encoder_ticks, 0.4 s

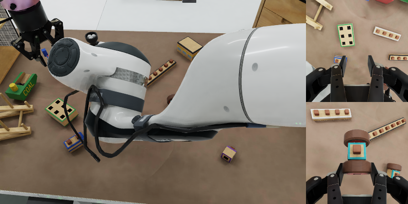R joints 49 23 9 -97 -40 124 53, 459 165 140, 49 -6 -87, 39 -88 28, 52. L joints 5 -14 -10 -121 -3 107 -55, 480 356 251, 0 0 -100, 80 -60 0, 45. Camera -7 -2 703, 61 9 -79, 9 -100 -4
2600,2310,2146,950,1593,3459,2654,52,2102,1893,1930,676,2010,3262,1427,45

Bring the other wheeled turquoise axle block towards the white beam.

2647,2331,2125,910,1491,3560,2912,12,2102,1893,1930,676,2010,3262,1427,45
